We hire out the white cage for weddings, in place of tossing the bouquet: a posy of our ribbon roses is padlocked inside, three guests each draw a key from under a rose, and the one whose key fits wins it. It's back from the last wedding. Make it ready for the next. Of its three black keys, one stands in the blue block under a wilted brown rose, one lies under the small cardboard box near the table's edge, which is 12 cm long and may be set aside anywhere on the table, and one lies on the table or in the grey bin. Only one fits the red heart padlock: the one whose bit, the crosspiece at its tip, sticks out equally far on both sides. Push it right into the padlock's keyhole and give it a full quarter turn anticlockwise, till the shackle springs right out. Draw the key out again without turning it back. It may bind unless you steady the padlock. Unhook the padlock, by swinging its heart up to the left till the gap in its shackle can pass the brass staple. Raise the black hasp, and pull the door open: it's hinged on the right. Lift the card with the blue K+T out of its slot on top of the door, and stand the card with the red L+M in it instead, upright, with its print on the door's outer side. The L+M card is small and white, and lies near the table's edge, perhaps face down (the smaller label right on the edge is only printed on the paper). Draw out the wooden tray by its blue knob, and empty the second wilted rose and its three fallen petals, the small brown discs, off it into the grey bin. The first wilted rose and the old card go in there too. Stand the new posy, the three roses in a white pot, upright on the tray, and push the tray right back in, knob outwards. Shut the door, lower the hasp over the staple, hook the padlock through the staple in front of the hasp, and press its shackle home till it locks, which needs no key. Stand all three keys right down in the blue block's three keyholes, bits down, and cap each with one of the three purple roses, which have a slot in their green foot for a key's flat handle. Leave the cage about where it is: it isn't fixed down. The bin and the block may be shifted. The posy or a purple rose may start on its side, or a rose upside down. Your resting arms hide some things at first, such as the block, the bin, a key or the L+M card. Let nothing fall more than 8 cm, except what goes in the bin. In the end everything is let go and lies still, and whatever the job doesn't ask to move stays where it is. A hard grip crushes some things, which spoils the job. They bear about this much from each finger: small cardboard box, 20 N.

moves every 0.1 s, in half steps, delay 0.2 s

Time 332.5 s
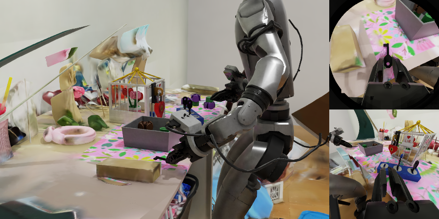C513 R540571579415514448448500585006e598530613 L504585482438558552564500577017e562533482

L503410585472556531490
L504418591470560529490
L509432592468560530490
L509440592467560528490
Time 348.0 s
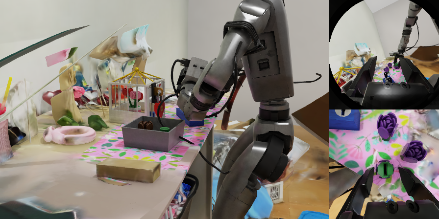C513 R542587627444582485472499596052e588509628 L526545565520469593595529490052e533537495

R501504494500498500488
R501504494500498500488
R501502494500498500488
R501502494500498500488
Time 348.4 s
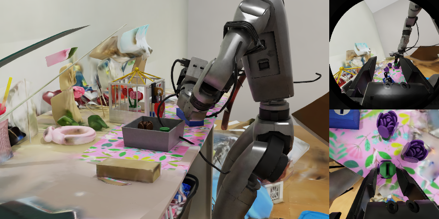C513 R543587627445582485473499596038e588509628 L526545565520469593595529490052e533537495

R501502494500498500494
R501502494498498500494
R501502494498498500494
R501502494500498500504
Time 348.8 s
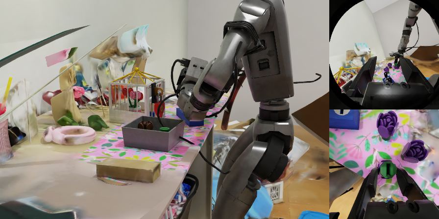C513 R542587627445582485473499596037e588509628 L526545565520469593595529490052e533537495

R501502494
R501502494
R501502494
R501502494
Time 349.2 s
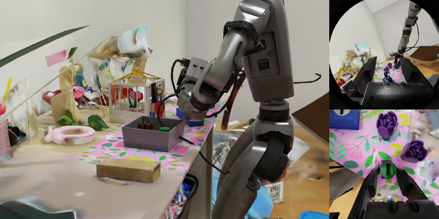C513 R542587627445582485473499596037e588509628 L526545565520469593595529490052e533537495

R501502494
R501502494
R501502494
R501502494
R501502496
R501502494
R501502496
R501490496
R501476496
R507452496499500494500
R510436500498504490500
R525416494486508472500
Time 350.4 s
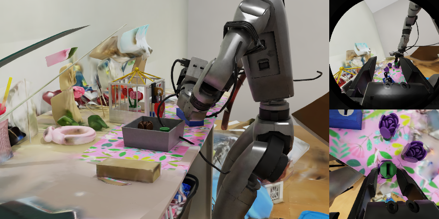C513 R543585627446583485471499596037e588505629 L526545565520469593595529490052e533537495

R536406488474512457500
R521404475458510450500
R503412458444510453500
R481422451436508461500
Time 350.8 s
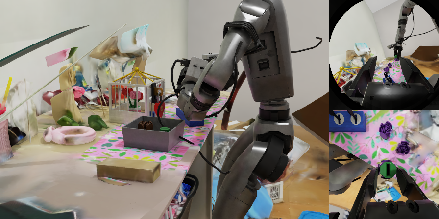C513 R548572628459590483474506596037e584489629 L526545565520469593595529490052e533537495

R471428455434506464500
R456436452433506468500
R455442457436506469500
R457450456438510471500
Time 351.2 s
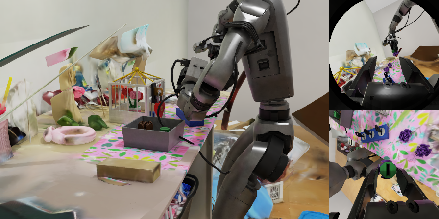C513 R544557618481582446483552584037e581488629 L526545565520469593595529490052e533537495

R459458454437512473500
R459466444434516478500
R455470438433518484500
R456472434433522493500
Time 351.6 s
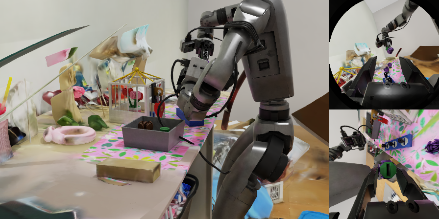C513 R535548608488556418494582557037e573503631 L526545565520469593595529490052e533537495

R453468429431526501500
R459466425433530511500
R462464424435534519500e527558482
R469462425437536529500e544562476
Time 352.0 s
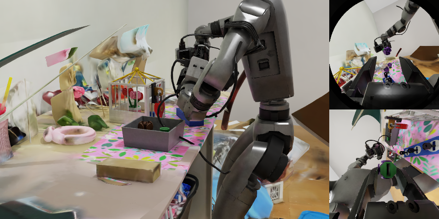C513 R529546596479522405506598521037e569513629 L526545565520469593595529490052e533537495

R473462426438538534500
R483468432447538537500
R491472443457538538500
R496478456469532534500
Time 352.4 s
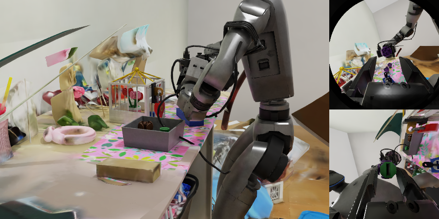C513 R526544582458484411496599484037e577525623 L526545565520469593595529490052e533537495

R500482465476526532500e534550441
R503488475487516523500e522536454
R504490483491510516500
R502490491496504511500
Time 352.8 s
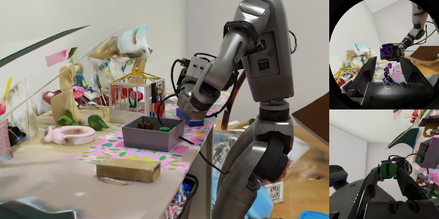C513 R526542575446460426476592469037e585534615 L526545565520469593595529490052e533537495

R502490491495502507500
R501490494497500505500
R501490496
R501490496
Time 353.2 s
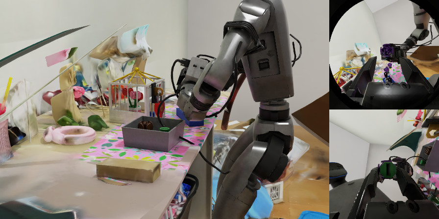C513 R526542574445457428471590469037e586536612 L526545565520469593595529490052e533537495

R501490494
R501490494
R501490496
R501490496
R501490496
R501490496
R501490496497498505500
R501492496
R499494496
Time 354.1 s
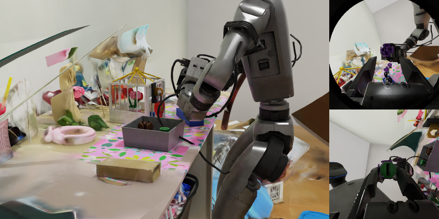C513 R526542574445457428470590469037e587536611 L526545565520469593595529490052e533537495

R499496496
R499496496
R499496496
R500496498
R500496498
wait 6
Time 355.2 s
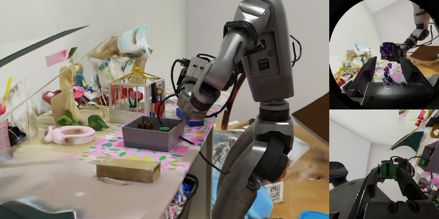C513 R526541574446455428469589468037e586536611 L526545565520469593595529490052e533537495

L503492512
L505486523502500500500
L509480539504502501500
L509476547506502501500
L508478543
L506482534
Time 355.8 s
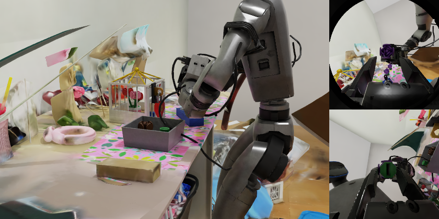C513 R526541574446455428469589468037e586537611 L527543569519467593595528490052e533537496

L506488525
L505488521
L503490514
L500492508
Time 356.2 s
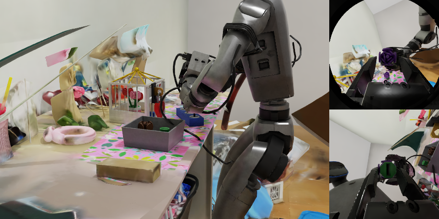C513 R526541574446455428469589468037e586537611 L528541574519467592595528490052e532538498

L499492506
L499492504
L499494504
L501494504
L501494504
L501494504
L499494504
L499494504
L499494504
L500494502
L500494502
L498492502
L498492502
L498492502502500502494
L498494502502500502494
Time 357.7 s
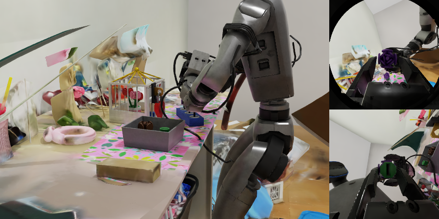C513 R526541574446455428469589468037e586537611 L528541575520467592595529490052e532538498

L498494502502500502488
L498494502502500502488
L498494502502500502488
L500494502502502502488
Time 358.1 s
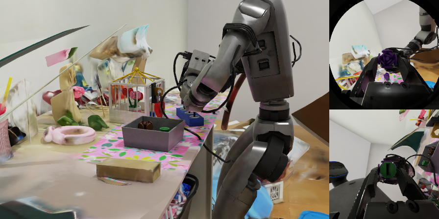C513 R526541574446455428469589468037e586537611 L528541575520467592595529490044e532538498

L500496502502502502488
L500496502502502502494
L500496502502500500494
L500496502500500500494
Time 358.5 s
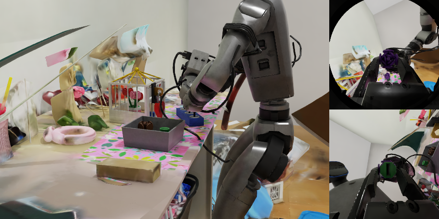C513 R526541574446455429469589468037e586537611 L528540575519466592595529490037e532538499

L502496502500500500504
L502496502
L500496502
hold
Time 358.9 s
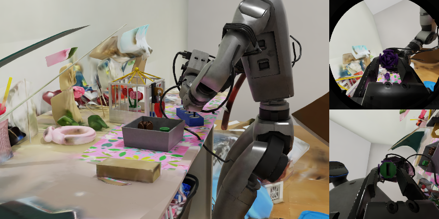C513 R526541574446455429469589467037e586537611 L528540575520467592595529490037e532538499

hold
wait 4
R500502498500500500514
R500502498500500500514
R502500500500500500510
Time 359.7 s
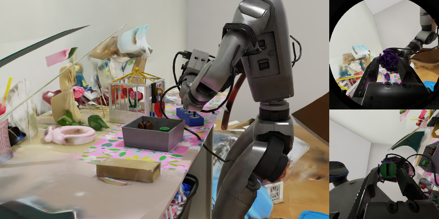C513 R526541574447455429469589467037e586537611 L528540575520467592595529490037e531538498

hold
hold
hold
hold
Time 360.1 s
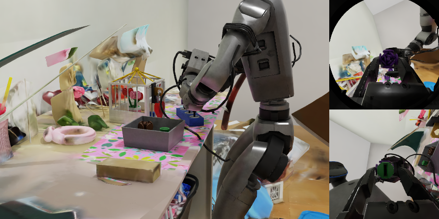C513 R526541573446456428469589468050e586537611 L528540576520466592595529490037e531538499

hold
hold
R507506511
R515512519
R525528531506502501495
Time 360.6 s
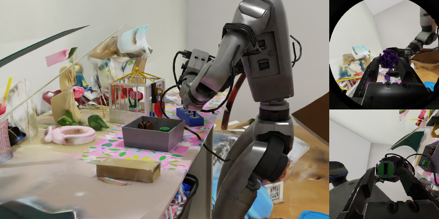C513 R526541574446455429469589467050e587536611 L528540576520466592595529490037e531538499

R533538538513504503495
R528548524533512511490 L498506490
R523550509550518520493 L495510479498500498500
R516550498561522525500 L496520480480492494500
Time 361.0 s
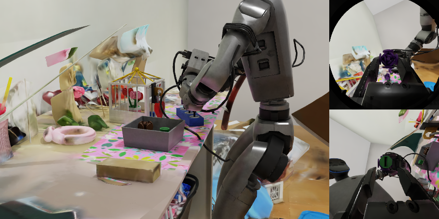C513 R531545579446457428466590472044e588535613 L528540576520466592595529490037e531538498

R512548497566522528500 L497528488464486488500
R510548498566524530500 L504536499449482483500
R510546498566524530500 L505538505442480480500
R510546498566524530504 L507542505437478477500
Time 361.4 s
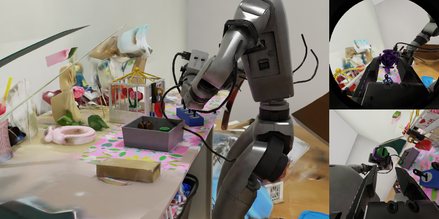C513 R534554579441475423453588508039e595533611 L526543572513479597597525493037e532534493

R510546498568522530500 L507544505436476478500
R510548498568522530505 L507542503437476477500
R512548499568522528500 L508546500436476478500
R514548499566522528500 L509548496433476476500
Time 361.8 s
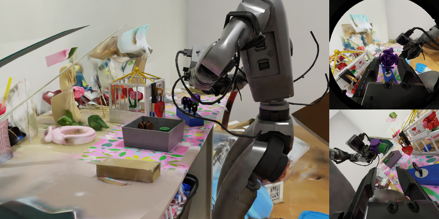C513 R535560579433492426444572542042e600533606 L525549572499510600599514499037e531526486

R516550498566522528500 L511550493433476476500
R516546498563522525500 L512548491437478477500
R518544496559518524500 L510544490442480478500
R518536496547514518500 L508538488451484482500
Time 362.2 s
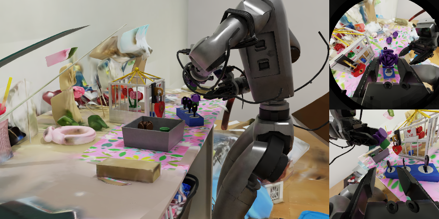C513 R537569580422508439444535575045e605534598 L525556573486549586599504514037e525524491

R515532495538510514500 L506532488458488485500
R513522493526506508505 L501524487469490491500
R510516492517504504505 L502514491480494494500e495510524
R508510492509502502500 L501508494491496498500e502510510
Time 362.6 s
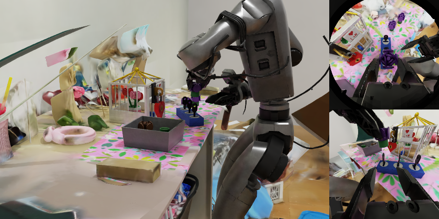C513 R539575580415514450450506586046e605536592 L526561573484572568597500522037e519525501

R506508492
R506506492
R504504491
R504504491
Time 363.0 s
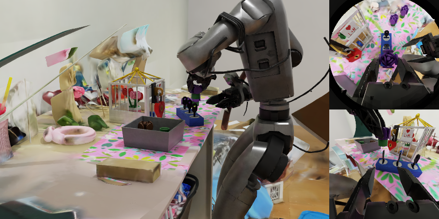C513 R539576580414515452451499587049e605537590 L526563572484576564597500525037e518526503

R504504491
R504504491
R504504491
R506504490
R505504493
R505502495
R503502495
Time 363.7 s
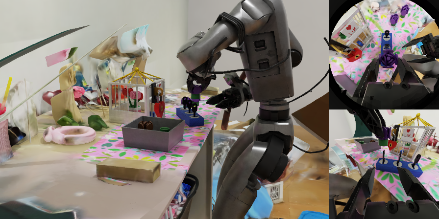C513 R540576580414515452451499587049e604537590 L526563572484576563597500525037e518526503

R503500495
R503500495
R503500495
R503502495
R503502495
R503502495
R503502495
R503502495
R503502495 L498506502500498498500
R503502495 L498512502502496498500
R503502495 L498512502
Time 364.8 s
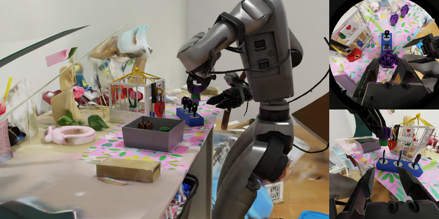C513 R540576580414516452451499587049e605537590 L526563572484576563597500525037e518526503

R503502495 L498510500
R502500498 L498508500
L500510500
L498506500
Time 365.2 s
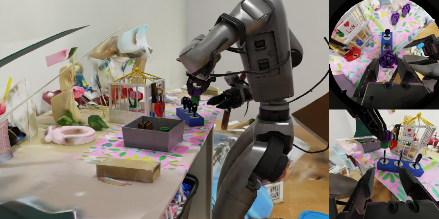C513 R540576579414516452451500587049e605537590 L526565572484576563596498527037e519528503

hold
hold
hold
L500502502
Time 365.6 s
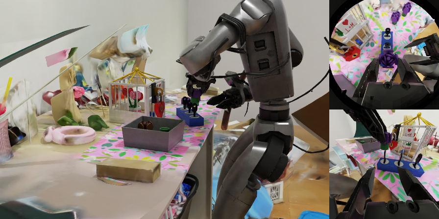C513 R540576579414516452451500587049e605537590 L525566572484576563596498527037e520528502

hold
L498504502
L500506500
L500506500
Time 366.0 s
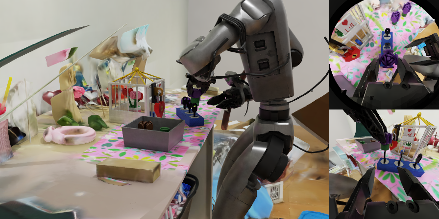C513 R540576579414516452451500587049e605536590 L525566572484576563596499527037e520528503

L500506500
L500506500
L500506500
L502508500
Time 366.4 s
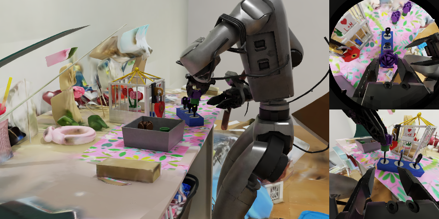C513 R540576579414516452451500587049e605536590 L525567572484576563596499527037e520529503

L502508500
L502510500
L500510500
L500508500
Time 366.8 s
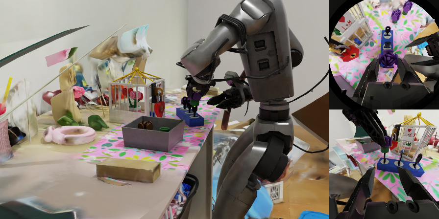C513 R540576579414516452451500587049e605536590 L525568572484576563596499527037e520529502

hold
hold
hold
hold
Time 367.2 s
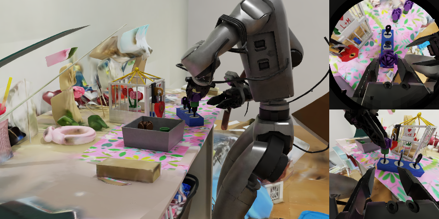C513 R540576579414516452451500587049e605536590 L525569572483576563596499527037e521529502

L502504500
L502506500498500502500
L500508500
L500508498497498503500
L497506497
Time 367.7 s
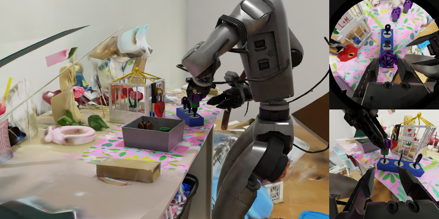C513 R540576579414516452451500587049e605536590 L526570572484576563596499526037e521530502

hold
hold
hold
hold
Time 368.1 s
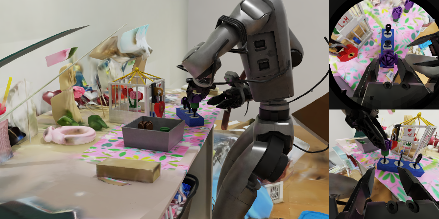C513 R540576579414516452451500587049e605536590 L525570572482576563596500527037e521530503

hold
R497502513500506498500 L502502498498500500514
R494502526500514498500 L502502498498500500514
R485506561501532494500 L502500500500500500510
R476506592500550492500
R469508618502562489505 L503488495
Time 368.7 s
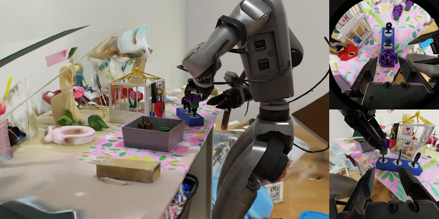C513 R540577581412517455455500589049e605536590 L525571572482576562596501527049e521530503

R466508631502570489505 L504476489
R470508630502568489505 L505454476504504501500
R472506621500564492500 L504438470509508502500
R477504599500552492500 L491446461525524503494
